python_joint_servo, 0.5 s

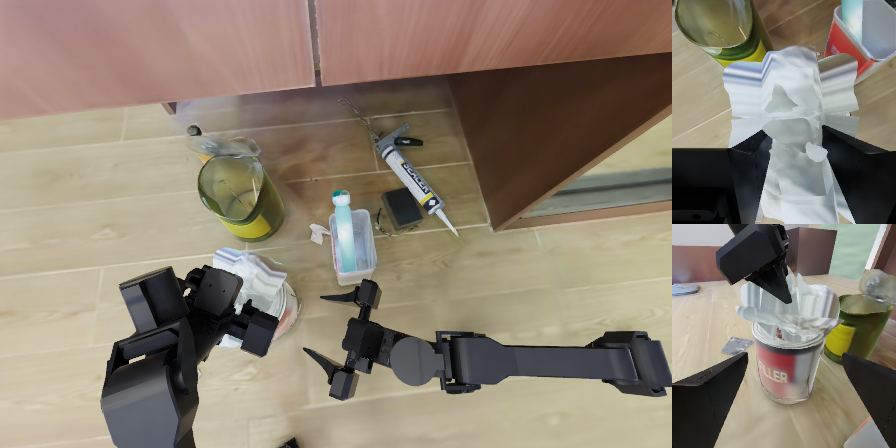R joints 61 51 36 -2 17 4, 204 33 256, 70 66 -28, 69 -72 1, 86. L joints -9 82 92 -73 13 39, 310 143 273, 39 -29 -87, -75 -65 -12, 39. Camera 164 14 828, 31 -16 -94, -47 -88 -1
right.servo_j([1.059, 0.888, 0.627, -0.031, 0.289, 0.076])
right.gripper.move(0.086)
left.servo_j([-0.162, 1.434, 1.600, -1.280, 0.226, 0.677])
left.gripper.move(0.039)

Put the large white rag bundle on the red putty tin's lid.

left.servo_j([-0.140, 1.457, 1.607, -1.273, 0.230, 0.698])
left.gripper.move(0.000)
